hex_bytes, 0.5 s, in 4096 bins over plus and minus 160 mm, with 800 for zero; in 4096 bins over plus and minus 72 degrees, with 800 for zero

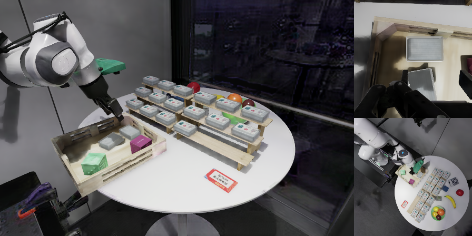R -226 337 627, 24 93 29, 75 1 -66, 68. Camera 453, -1 49 87, 100 1 0

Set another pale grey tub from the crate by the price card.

7FF7FF7F37FC8027FF310
